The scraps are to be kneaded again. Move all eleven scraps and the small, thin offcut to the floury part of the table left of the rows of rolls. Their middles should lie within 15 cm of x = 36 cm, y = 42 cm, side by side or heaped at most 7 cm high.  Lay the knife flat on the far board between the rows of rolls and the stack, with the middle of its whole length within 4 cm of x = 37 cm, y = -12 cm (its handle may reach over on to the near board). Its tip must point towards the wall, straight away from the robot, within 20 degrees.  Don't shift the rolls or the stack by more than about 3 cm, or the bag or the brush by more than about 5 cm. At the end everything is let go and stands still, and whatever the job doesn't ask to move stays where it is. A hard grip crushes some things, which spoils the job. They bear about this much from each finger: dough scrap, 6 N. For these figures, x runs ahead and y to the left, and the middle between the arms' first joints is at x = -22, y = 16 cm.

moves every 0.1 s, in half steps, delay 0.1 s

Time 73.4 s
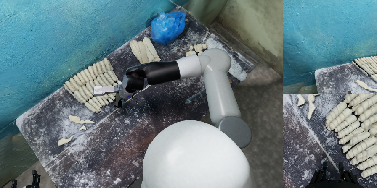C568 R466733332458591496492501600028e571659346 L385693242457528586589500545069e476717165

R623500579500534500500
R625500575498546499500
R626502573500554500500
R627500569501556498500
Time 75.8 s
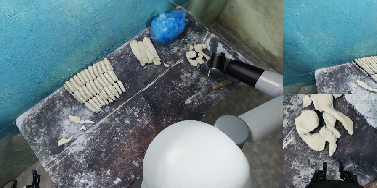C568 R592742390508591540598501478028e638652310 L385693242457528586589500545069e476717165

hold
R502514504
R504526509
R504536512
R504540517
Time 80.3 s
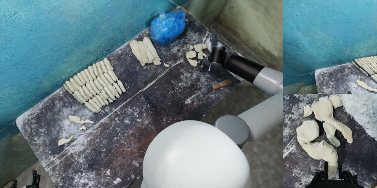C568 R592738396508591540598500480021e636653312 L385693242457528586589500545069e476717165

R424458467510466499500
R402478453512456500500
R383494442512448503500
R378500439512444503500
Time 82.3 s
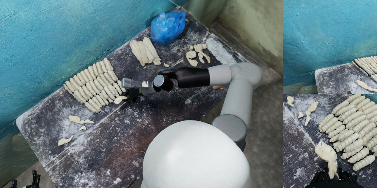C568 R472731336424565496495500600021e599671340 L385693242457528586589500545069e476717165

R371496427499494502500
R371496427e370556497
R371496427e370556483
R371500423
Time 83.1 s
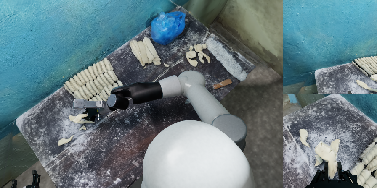C568 R420731310424565494492501600021e548685334 L385693242457528586589500545069e476717165

R387508432e391506421
R397520434
R430548454
R456568465
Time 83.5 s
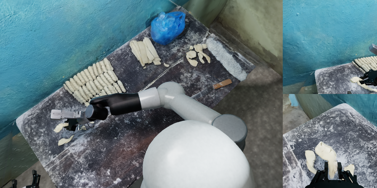C568 R399734299424564493492501600021e527686320 L385693242457528586589500545069e476717165

R482582484
R496578488
R501554494
R503530492
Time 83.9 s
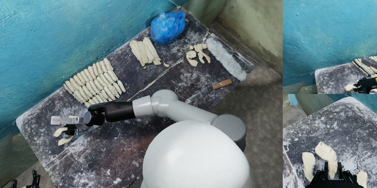C568 R395748297424564494492500600021e522688312 L385693242457528586589500545069e476717165

R500510493500498500509
R500506493500498500509
R499502494502500501506
R499502494
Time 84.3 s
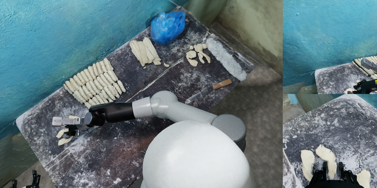C568 R395750297424564494492500600028e522689311 L385693242457528586589500545069e476717165

R500502493
R500502493
R500502496
hold
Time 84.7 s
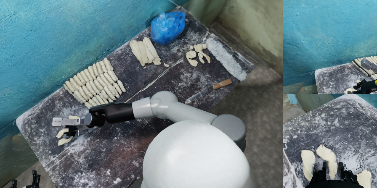C568 R395751296424564494492500600028e522689311 L385693242457528586589500545069e476717165

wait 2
R500490500
R500478500
R505448508
R509422515
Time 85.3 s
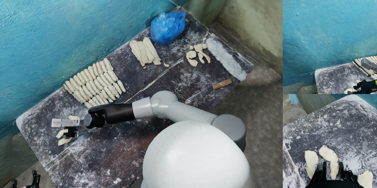C568 R395748295424565493491500600028e523689313 L385693242457528586589500545069e476717165

R535420531
R559430541
R592462564500502500536
R610484573500500500536
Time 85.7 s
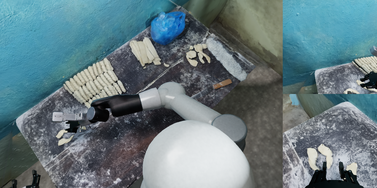C568 R404734300424564493491500600034e532687323 L385693242457528586589500545069e476717165

R624502581498502499524
R627502581498502499507
R629502580
R629502580e639498530
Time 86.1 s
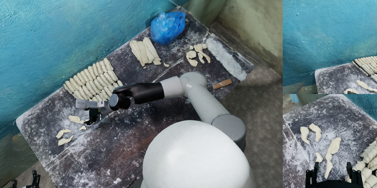C568 R428732314424564492490500600064e556687337 L385693242457528586589500545069e476717165

R629502580e638494517
R630506578
R629502580501510498500
R631502581503518495500
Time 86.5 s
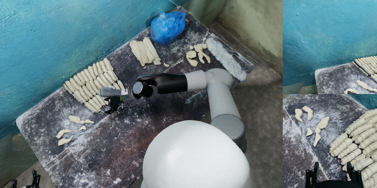C568 R454732328424564493491501600064e583683340 L385693242457528586589500545069e476717165

R630502578500524493500
R630502578501530491500
R630502578501532491500
R631502577499532490500e596446458
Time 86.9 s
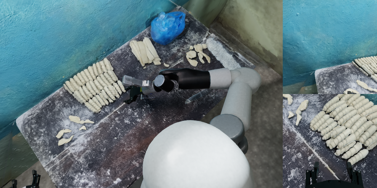C568 R480733343426567506509501600064e606674337 L385693242457528586589500545069e476717165

R633502578500534488500e587440455
R633504573497534489500
R633504573497532489500
R633502578499534490500
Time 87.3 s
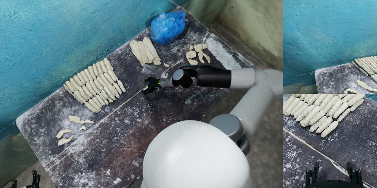C568 R506733358434572521532501595064e623661328 L385693242457528586589500545069e476717165

R632502575497534489500
R633502573496534488500
R632498575496534491500
R634500576496534491500
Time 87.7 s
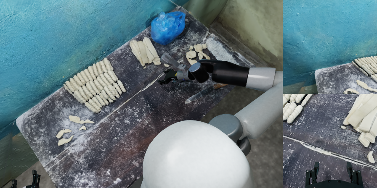C568 R532733373446577533554501584064e631647319 L385693242457528586589500545069e476717165

R635500574496534491500e508444468
R632498572495532492500e504450474
R635500571494532491500
R633500573494534491500
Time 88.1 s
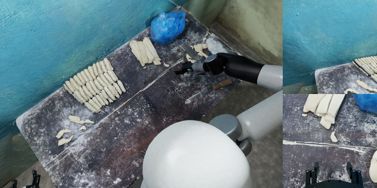C568 R558733387459581542572501570064e633638313 L385693242457528586589500545069e476717165

R620506565494530494500
R605510558496526495500
R575530539498520496500
R544546525497512498500
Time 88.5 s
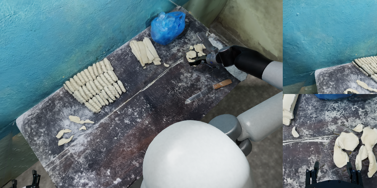C568 R581735400471584546584500554064e633636312 L385693242457528586589500545069e476717165

R519542507496504500500
R506526501
R500512500
hold
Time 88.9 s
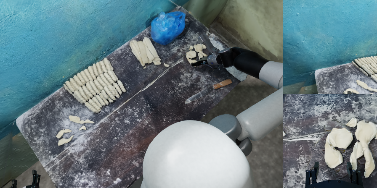C568 R585742402473585545586500551064e633639315 L385693242457528586589500545069e476717165

hold
hold
R497510508
R494522513500502500500
R488532516
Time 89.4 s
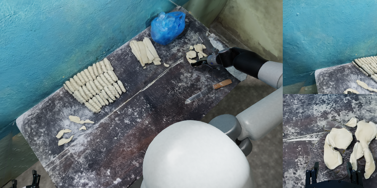C568 R585744403473585545586500550064e632641316 L385693242457528586589500545069e476717165

R487536520500502500500
R488532519
R489524514
R494514510
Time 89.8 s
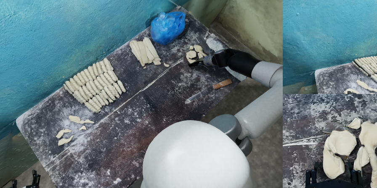C568 R583750406474585545587500550064e631647320 L385693242457528586589500545069e476717165

R496508507
R497502505502500501495
R498498503502500501495
R500498500500500500495
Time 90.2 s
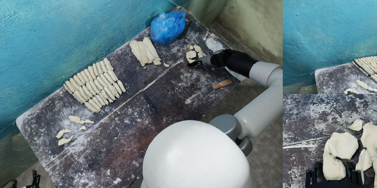C568 R582752407473585546587500550062e630649321 L385693242457528586589500545069e476717165

R500498500500500500495
R502498501500502500495
R502498501500502500495
R500500500500500500495
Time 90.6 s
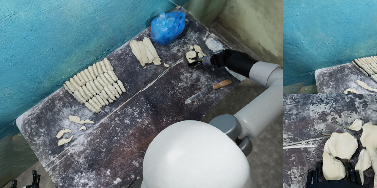C568 R582752408474585546587500549056e630649321 L385693242457528586589500545069e476717165

R500500500500500500495
R500498500500500500495
R500498500500500500495
R500500500500500500495
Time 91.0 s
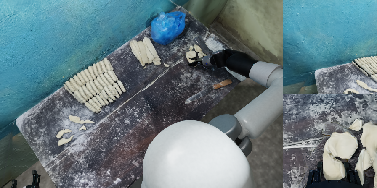C568 R582752407474585546587500549050e630649321 L385693242457528586589500545069e476717165

R500500500500500500495
hold
hold
hold
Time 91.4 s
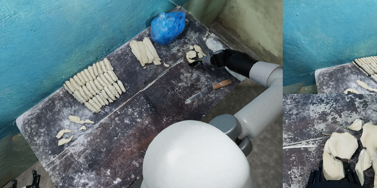C568 R582752407474585546587500549045e630649321 L385693242457528586589500545069e476717165

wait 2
R496496495
R492494490
R490482486
R488468485
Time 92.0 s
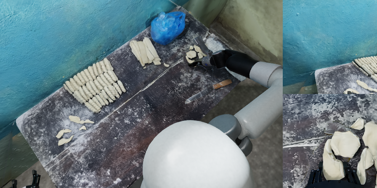C568 R581751406474585546587500549045e630648320 L385693242457528586589500545069e476717165

R489458491
R493452496
R498460499
R501470503
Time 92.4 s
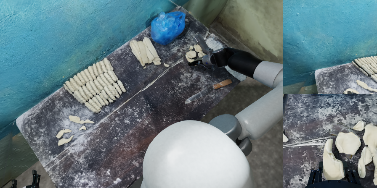C568 R579744404474585545587501549045e632644317 L385693242457528586589500545069e476717165

R499486502
R499494502
hold
hold
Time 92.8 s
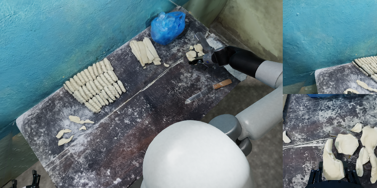C568 R579741404474585546587500549045e632642316 L385693242457528586589500545069e476717165

hold
R498490499
R497480498
R477460488502496501500
R458444476503492502500
R429458456503484502500
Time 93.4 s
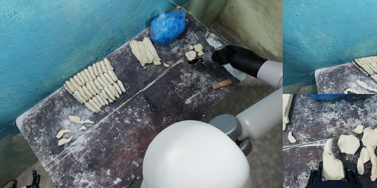C568 R576736401473585545586501551045e633640315 L385693242457528586589500545069e476717165

R409478441505480503500
R390494427505476503500
R385496424505476503500
R378500420504474505500
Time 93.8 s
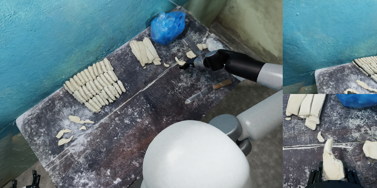C568 R557731389465583544578499562045e633640314 L385693242457528586589500545069e476717165

R379500418503474507500
R379500418501474506500
R379498418501474506500
R378498415503474507500
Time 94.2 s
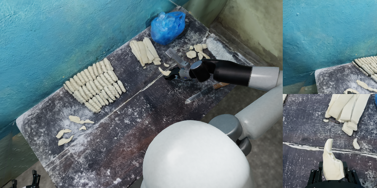C568 R534731373456581539566500575045e631648320 L385693242457528586589500545069e476717165

R378498415503474507500
R378500413502474508500
R378498413502474508500
R377498410500474507500
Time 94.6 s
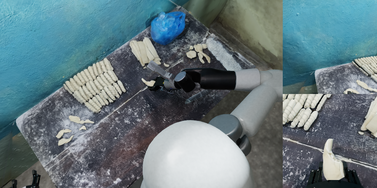C568 R511731357447578533552499585045e622663328 L385693242457528586589500545069e476717165

R377494410500474507500e416612530
R380496409500474507500e407612520
R381502407499476509500
R381500407499476509500
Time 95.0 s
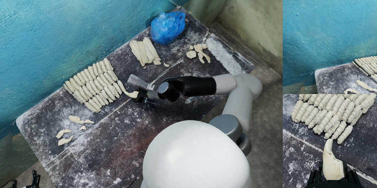C568 R487731340439576524536499593045e605683334 L385693242457528586589500545069e476717165

R382498406499474506500
R383496409500474507500
R383494409500474507500
R386496406499474506500
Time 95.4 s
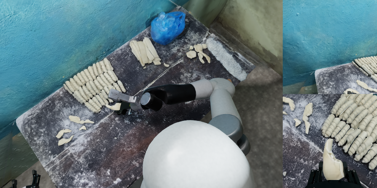C568 R464731322433573514519499598045e583695335 L385693242457528586589500545069e476717165

R386496406500474507500
R387498404500474507500
R387496404499476506500
R388496407499476506500
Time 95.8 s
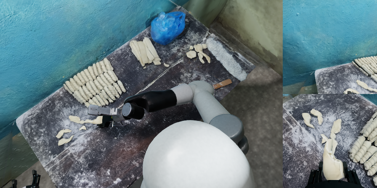C568 R441731304428570501501500600045e561698332 L385693242457528586589500545069e476717165

R389494406500474507500
R391496407501476506500
R392496405500476504500
R401506413500478504500
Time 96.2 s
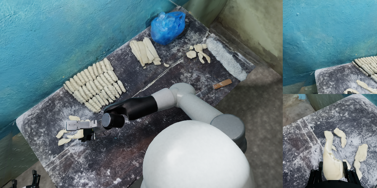C568 R419731286427567488484501599045e540694325 L385693242457528586589500545069e476717165

R413516425501480506500
R440546444501486503500
R463570465501492503500
R485580482
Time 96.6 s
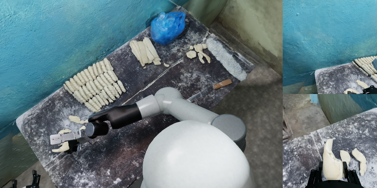C568 R403737273426564479472500596045e526690316 L385693242457528586589500545069e476717165

R497578489
R503552492
R503528492
R500510493498498499508
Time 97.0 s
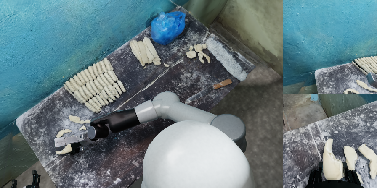C568 R402750272426564478472500596045e525693312 L385693242457528586589500545069e476717165

R501506494499498497508
R500502496500498500506
R500500493
R500502496
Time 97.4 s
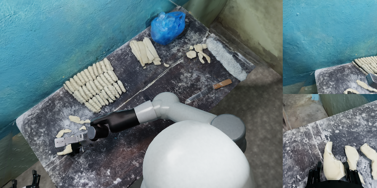C568 R402751271427564477471501596052e524693311 L385693242457528586589500545069e476717165

hold
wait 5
R500490500
R500480500
R502448504500502500500
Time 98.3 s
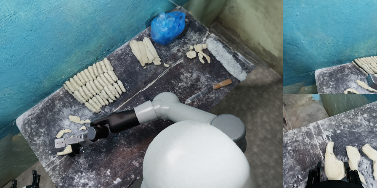C568 R402750270427564477470500595052e524693312 L385693242457528586589500545069e476717165

R507424511
R530418528501508498500
R552428542502512497500
R581458559502516497477
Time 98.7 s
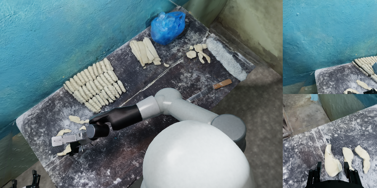C568 R407736273427566480474500597052e528691317 L385693242457528586589500545069e476717165

R603484569501520494477
R617502577499520490485
R620502576499520490500
R621502582502524489500
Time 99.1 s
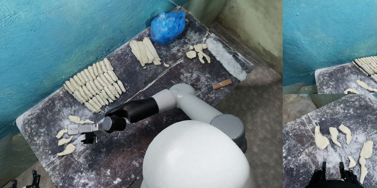C568 R427732286429570490487500599030e545696326 L385693242457528586589500545069e476717165

R619502578501522491500
R619502578499522490500
R621504582500524488500e610478535
R619502581501522491500e613462534
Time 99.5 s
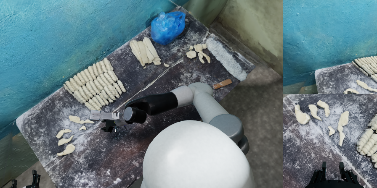C568 R452733302434575501503501600030e566699332 L385693242457528586589500545069e476717165

R620502588504522490500
R621502586499524490500
R622500585499522490500
R622500587500522488500
